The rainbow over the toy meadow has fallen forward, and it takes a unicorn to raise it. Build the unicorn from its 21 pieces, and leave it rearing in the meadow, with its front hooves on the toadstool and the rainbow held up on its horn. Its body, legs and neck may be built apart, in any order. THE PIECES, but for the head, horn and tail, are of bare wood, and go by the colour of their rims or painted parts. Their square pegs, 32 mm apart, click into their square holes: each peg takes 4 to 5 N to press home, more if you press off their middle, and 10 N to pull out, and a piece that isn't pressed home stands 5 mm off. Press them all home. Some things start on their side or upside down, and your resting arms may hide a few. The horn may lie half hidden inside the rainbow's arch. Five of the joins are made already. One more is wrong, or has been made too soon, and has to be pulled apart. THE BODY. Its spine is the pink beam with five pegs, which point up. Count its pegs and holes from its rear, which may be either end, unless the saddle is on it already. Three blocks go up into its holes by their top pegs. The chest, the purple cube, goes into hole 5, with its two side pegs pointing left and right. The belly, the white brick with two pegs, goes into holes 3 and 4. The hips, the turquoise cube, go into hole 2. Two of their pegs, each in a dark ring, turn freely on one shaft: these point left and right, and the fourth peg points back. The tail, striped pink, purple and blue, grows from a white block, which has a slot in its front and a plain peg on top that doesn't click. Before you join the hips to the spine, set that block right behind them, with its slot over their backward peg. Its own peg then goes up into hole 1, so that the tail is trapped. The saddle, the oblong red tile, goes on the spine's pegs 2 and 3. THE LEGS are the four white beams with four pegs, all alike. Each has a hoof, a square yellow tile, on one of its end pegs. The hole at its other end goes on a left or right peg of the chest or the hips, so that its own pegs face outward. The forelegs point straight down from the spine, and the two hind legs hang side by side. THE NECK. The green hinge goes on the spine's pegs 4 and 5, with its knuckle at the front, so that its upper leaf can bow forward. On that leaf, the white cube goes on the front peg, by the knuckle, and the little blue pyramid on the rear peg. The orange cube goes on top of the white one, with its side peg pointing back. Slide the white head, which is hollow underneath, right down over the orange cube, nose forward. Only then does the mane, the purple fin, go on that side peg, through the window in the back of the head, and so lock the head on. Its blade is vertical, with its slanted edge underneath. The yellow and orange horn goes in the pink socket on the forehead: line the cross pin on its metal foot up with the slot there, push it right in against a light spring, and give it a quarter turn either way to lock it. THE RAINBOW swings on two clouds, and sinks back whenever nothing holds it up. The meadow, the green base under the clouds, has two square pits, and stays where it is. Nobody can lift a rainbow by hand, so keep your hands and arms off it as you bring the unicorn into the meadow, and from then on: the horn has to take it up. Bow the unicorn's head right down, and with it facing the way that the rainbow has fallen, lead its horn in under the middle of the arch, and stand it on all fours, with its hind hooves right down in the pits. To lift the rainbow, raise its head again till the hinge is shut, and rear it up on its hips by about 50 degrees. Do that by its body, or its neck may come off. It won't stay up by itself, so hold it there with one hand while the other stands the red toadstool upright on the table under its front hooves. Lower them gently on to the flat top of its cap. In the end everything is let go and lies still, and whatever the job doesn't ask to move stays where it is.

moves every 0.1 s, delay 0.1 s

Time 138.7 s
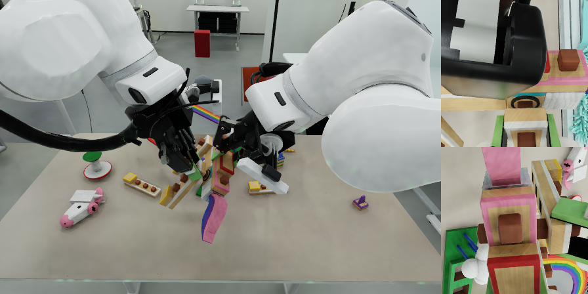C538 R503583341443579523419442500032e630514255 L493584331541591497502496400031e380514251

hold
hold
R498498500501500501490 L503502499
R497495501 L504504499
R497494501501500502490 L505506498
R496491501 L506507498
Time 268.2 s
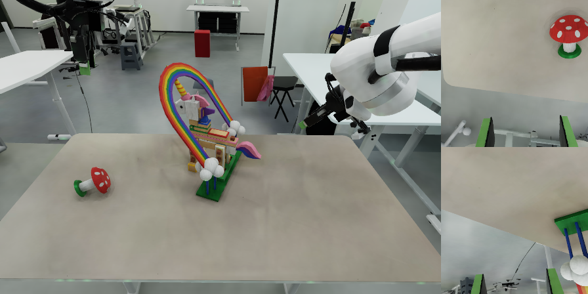C538 R574606416460582541429500430054e605510280 L412563403481598498521502402052e404514289

L474552482498499503500
L488559477
L492559476
L497557473502499498500
L498557472502498496500
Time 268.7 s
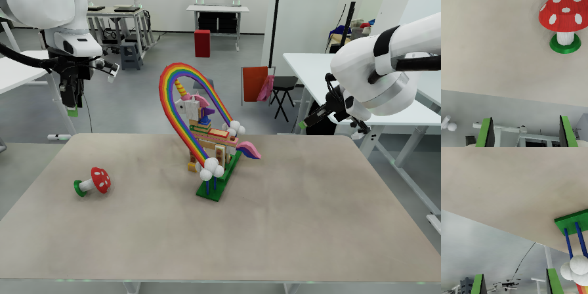C538 R574606416460582541429500430054e605510280 L401590393478597494524499403052e398511280

L500556470503496494500
L502555469504494492500
L504554469504494491500
L503553470504494492500
L502537483502496496500
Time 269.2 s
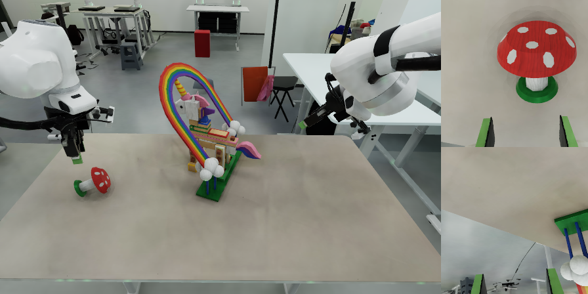C538 R574606416460582541429500430054e605510280 L402619377491600497532500405052e392510270

L501522495
L500505503
L500502503
hold
hold
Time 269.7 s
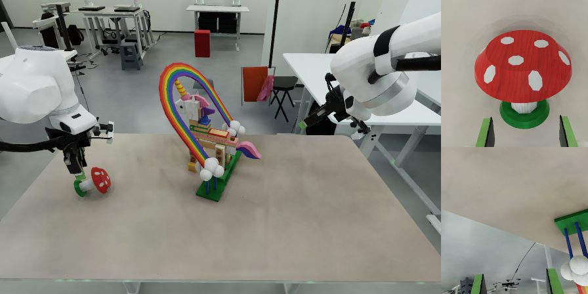C538 R574606416460582541429500430054e605510280 L402627374493600497535500406052e392510270

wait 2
L501516500
L501532500
L500538501
L499530502
L499515501
L499510499
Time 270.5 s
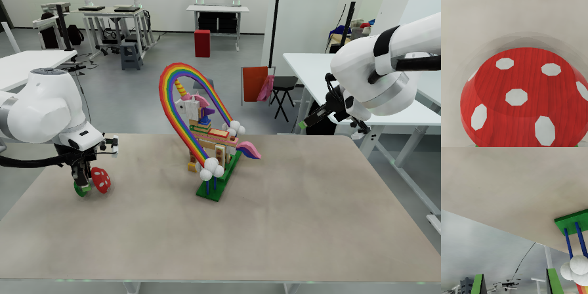C538 R574606416460582541429500430054e605510280 L402640374493600497535500406052e395511277

L499505500
L499502500
hold
hold
hold
R488500498500498500500 L500500500501501499460
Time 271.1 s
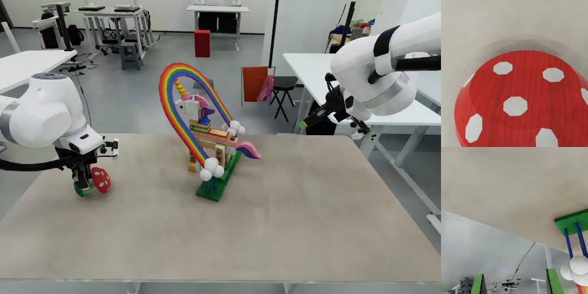C538 R574606416460582541429500430054e605510280 L402642374493600498535500406052e395511278

R475499496500495500500 L500500500501501499460
R454497493500492500500 L500500499500500500460
R444496491500490500500 L500500499500500500460
R438496490500489500500 L501499500500500500467
R440497491500490500500 L500499500500500500471
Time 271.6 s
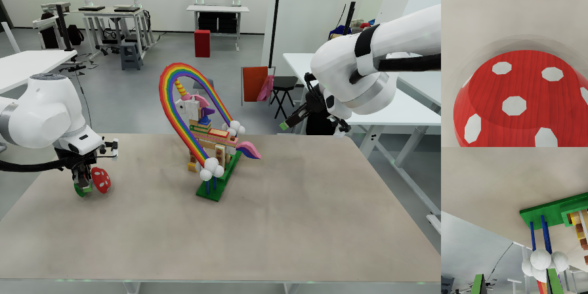C538 R553605412455582535439500420054e602511281 L402642374494600498534500406029e395511277

R441497491499490500500 L500489500500500500471
R440496491500489500500 L500480500500500500471
R441495491500489500500 L509472507500503494490
R442496492500489500500 L518472515499505488490
R443498492499490500500 L529487524499508481490
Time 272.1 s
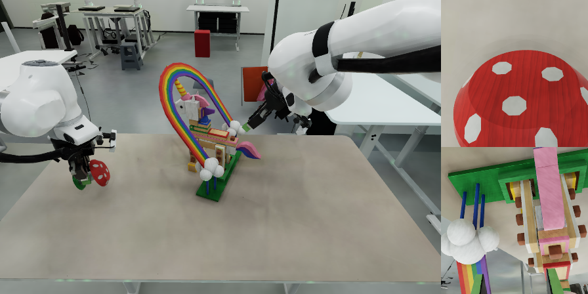C538 R522603406449582525457500410054e595512286 L404634376499600499532499405029e394511275

R445500494500491500500 L533501529499510478490
R465505498500495500500 L536511532499511476490
R485509502 L536508534500511476490
R500506503 L536503533499511475490
L535503532499510475490
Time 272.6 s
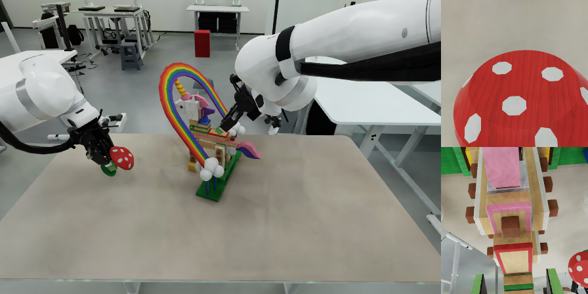C538 R503605404446582518467499406054e588515291 L422634390538592494511489401029e401514291

R498498500 L533505532499510476490
L535504533500511476490
L535504532500511476490
L534504533500510476490
L533504533500510476490
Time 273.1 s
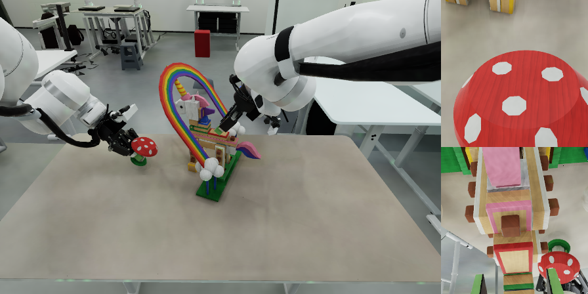C538 R503605404446582519467500406054e588515292 L438636404569571484489488401029e408526313

L534503533500511476490
L533505532499511476490
L532506532499511476490
L519509521500506485490
L507511511500502495490
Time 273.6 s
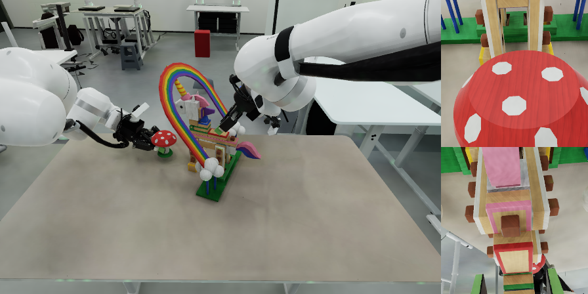C538 R503605404446582519467500406054e588515292 L457640420588534467466498406029e405554338

L501502502
L502498500
hold
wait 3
R492513503
R484526506
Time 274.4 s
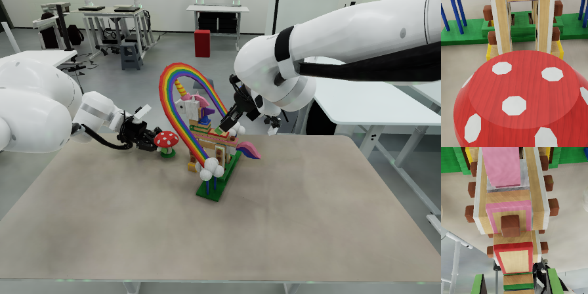C538 R502606404446582519467500406054e587515292 L458641421588532467465499406029e404560341

R480531509
R482524509
R490510505
R494507503
R497503502
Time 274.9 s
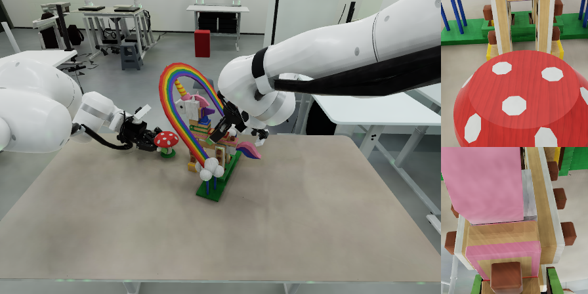C538 R496617407446582519466500406054e581519298 L458641421589532467465499406029e404560341

R498501502
R499499502
R499500501
hold
hold
R499500501500500500460
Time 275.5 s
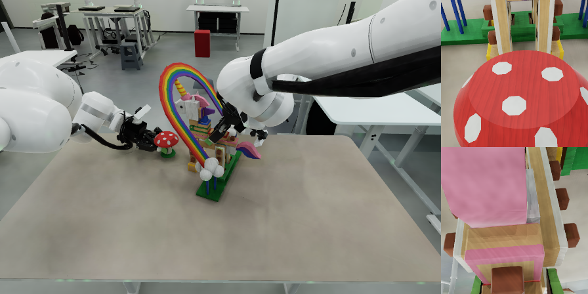C538 R495617407446582519466500406054e581520299 L458641421589532467465499406029e404560341

R500500500500500500460
R500500500500500500460
R500501500500500500460
R500500500500500500467
R500500500500500500467
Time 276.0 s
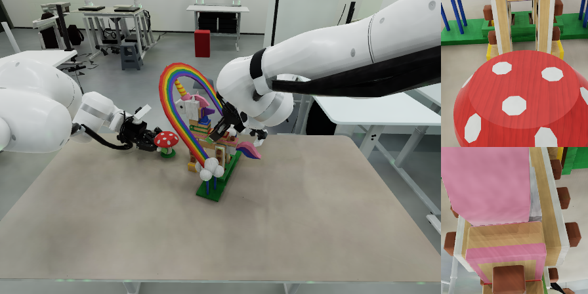C538 R495617407446582519466500406032e581520299 L458641421589532467465499406029e404560341

R501499499501500502467
R502498499502500505490
R503497499503500509490
R503496499504500511490
R503495498505501512490
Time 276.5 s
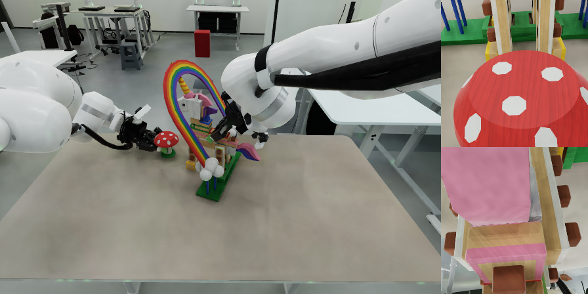C538 R495616407439577521467500406032e582519299 L458641421589532467465499406029e404560341

R503496498505501512490
R504496498505500511490
R504496498504500511490
R504496498504500512490
R504496498504500512490
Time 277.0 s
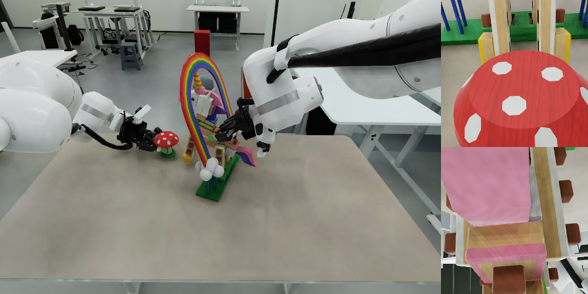C538 R496614407425560527466500406032e585518298 L458641421589532467465499406029e404560341

R505496498505500512490
R504497498505500511490
R505497498505501511490
R505497498504500512490
R506498497504500512490
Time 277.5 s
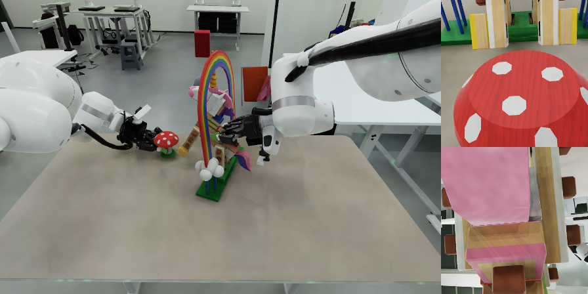C538 R498611406414541531466500406032e588517298 L458641421589532467465499406029e404560341

R505498497504500512490
R505498498504501511490
R505499498505501511490
R505499497505500511490
R505499497504500512490
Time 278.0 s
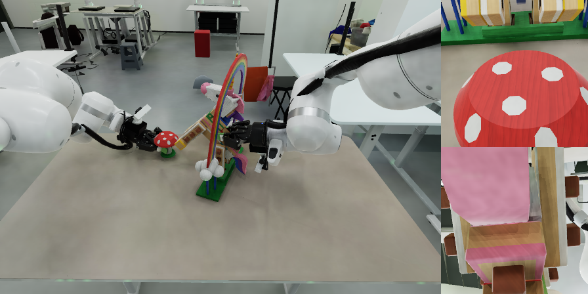C538 R500610406408522534465500406032e590518300 L458641421589532467465499406029e404560341

R504500498503500509490
R503500498503500506490
R502501499
R501502499
hold
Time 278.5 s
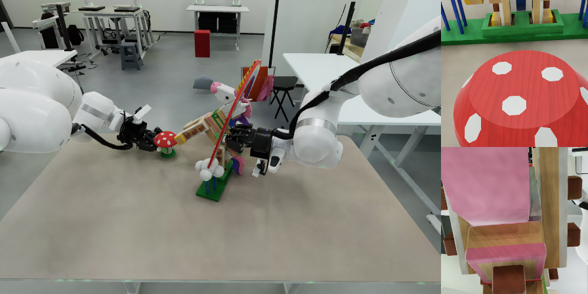C538 R502609405406507534465500406032e591519303 L458641421589532467465499406029e404560341

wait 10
L504500498
L509500497
L517500494501501501490
L522500492
L523500491
L521501491501500501490
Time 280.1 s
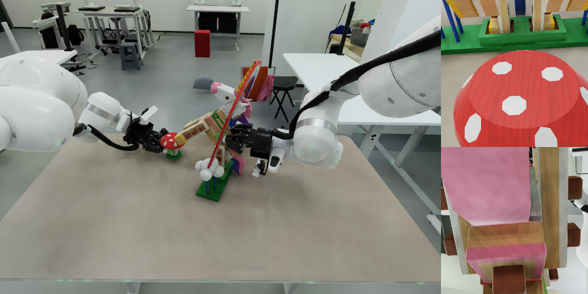C538 R502609405406506535465500406032e591519303 L465641419588533466464500407029e407558340

L520500491
L521500491501500502490
L521501492
L519502493
L510502496
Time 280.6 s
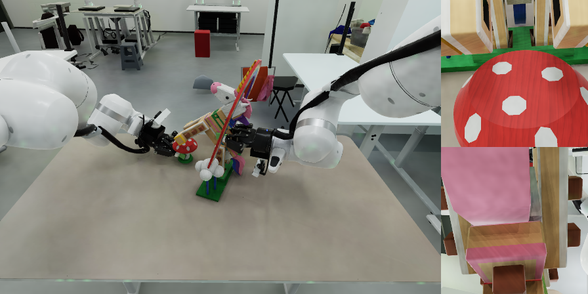C538 R502609405406506535465500406032e591519303 L476642415587535466463500407029e412554337

L502503499
L498501500
hold
hold
hold
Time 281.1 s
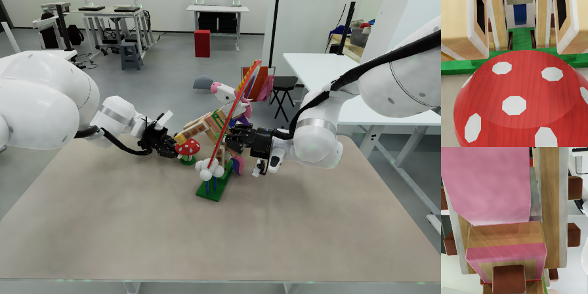C538 R502609405406506535465500406032e591519303 L478643414587535466464500407029e413554337

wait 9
L500500500500500501522
L499500500500500501522
L500500500500500500522
L500501500500500500515
L494498503500500500507
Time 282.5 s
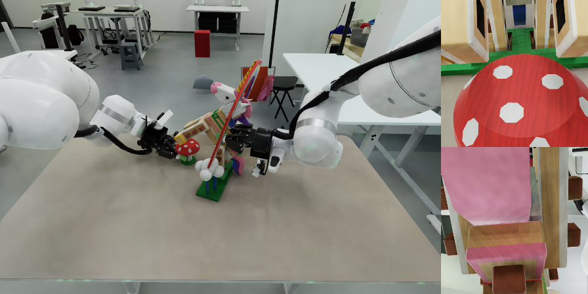C538 R502609405406506535465501406032e591519303 L477643414587536466464500407047e412553337

L487495506
L475490510
L469488511
L468487512
L470488512
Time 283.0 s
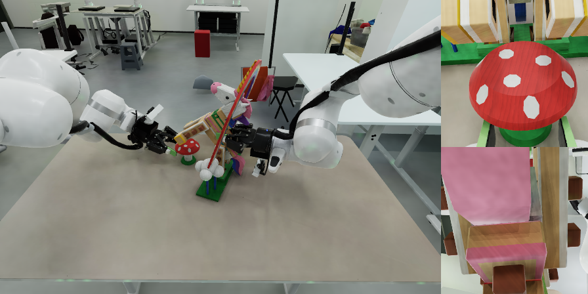C538 R502609405406506535465501406032e591519303 L467639418587536467464501407050e409554338

L483494507
L495499502
L504503499
L503502501
L499500501
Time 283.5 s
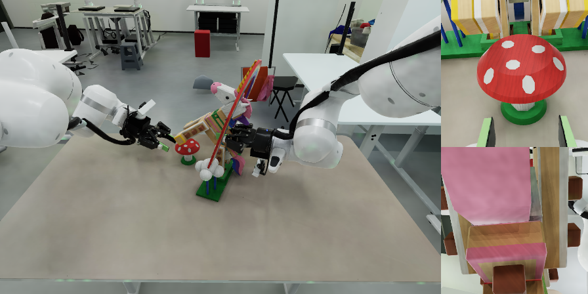C538 R502609405406506535465501406032e591519303 L462636420587536466463500407050e406555339

hold
hold
hold
hold
hold
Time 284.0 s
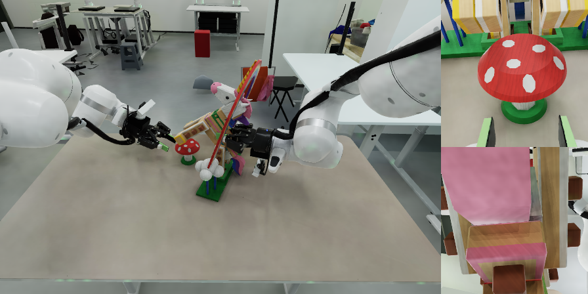C538 R502609405406506535465501406032e591519303 L461636420587536466464500407050e405555339

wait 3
R500502500
R499502500498500498490
R499502500498500496490
R498503500497500494490
R498503500497500494490
R497503500497500494490
R497503500498499494490
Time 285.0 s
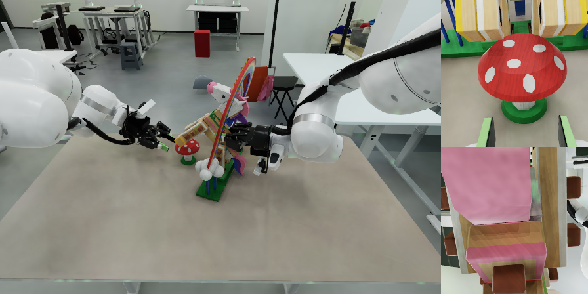C538 R501609405407514535465500406032e590518301 L461636420587536466464500407050e405555339

R498503500497499494490
R498503500497500495490
R498503500497500494490
R498503500498500495490
R499502500498499496490
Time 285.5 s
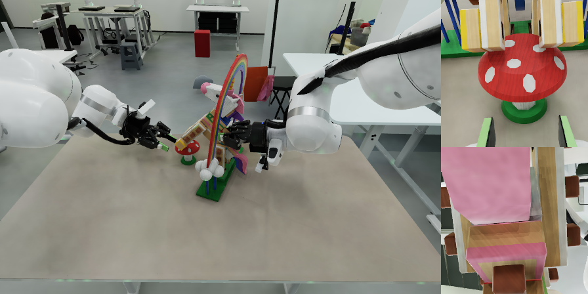C538 R500610406409524534465500406032e590517299 L461636420587536466464500407050e405555339

R499502500
R499502500
hold
hold
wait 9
R499502500500500500522 L494495502500500500511
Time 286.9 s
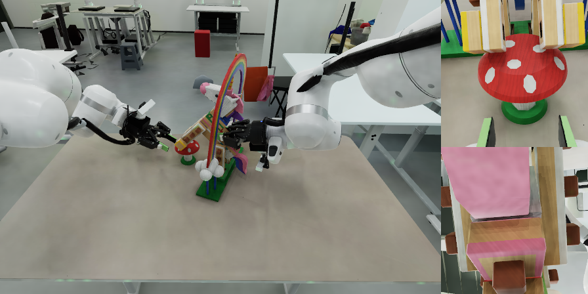C538 R500610406409526533465500406032e590517299 L461636420587536466464500407050e405555339

R500502500500500500522 L488491505500500500511
R499502500500500500522 L484487506500500500520
R499502500500500500521 L485487505500501500511
R500494500500500501512 L487488504500501500521
R505493500 L487488505499500500514
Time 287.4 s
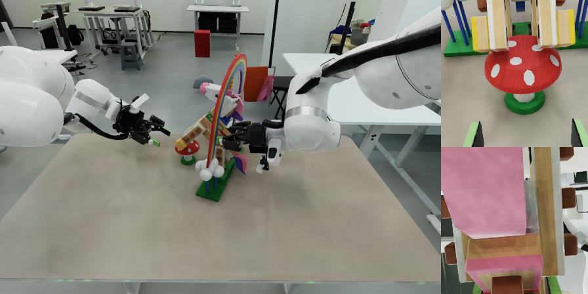C538 R500611405410527533465500406053e590517299 L455631423587536466464501407070e403555339

R517494494 L491494503499500499511
R526492489 L497499501500501499505
R533488486 L502502500
R534488485
R534489485500499500519
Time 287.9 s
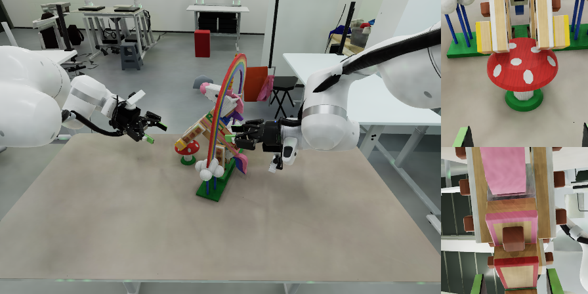C538 R511608402410527534465500406054e594514292 L453629424587536466463500407082e401556339

R534489485500499501519
R527490488499500501525
R519493491499500500515
R507497495500499500507
R502498498
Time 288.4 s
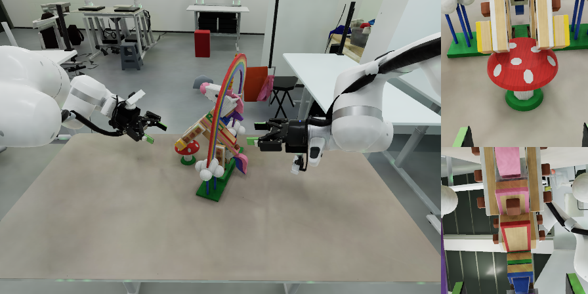C538 R524603397410527534465500406082e600511283 L453629424587536466463500407082e401556339

hold
hold
hold
hold
hold
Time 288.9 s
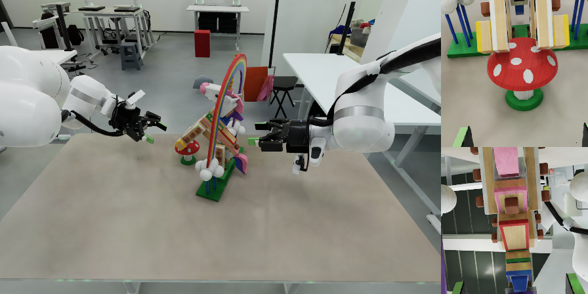C538 R525603396410526534465500406082e600511283 L453629424587536466463500407082e401556339

hold
hold
hold
hold
hold
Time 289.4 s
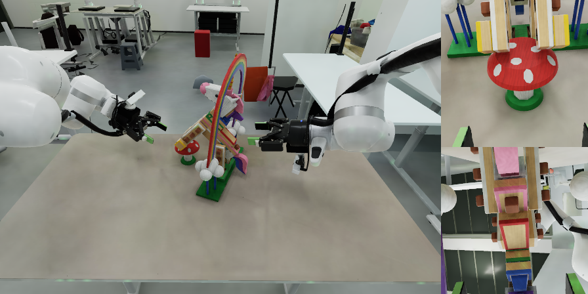C538 R525603396409526533465500406082e600511283 L453629424587536466463500407082e401556339

hold
hold
hold
hold
hold
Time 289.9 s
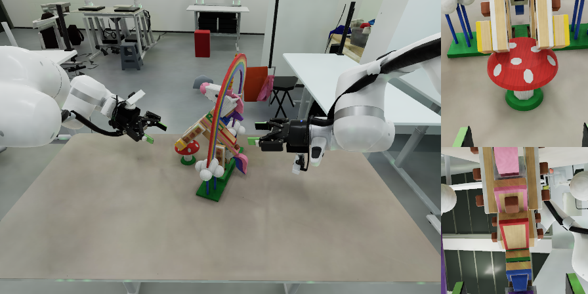C538 R525603396409526533465500406082e600511283 L453629424587536466463500407082e401556339

done
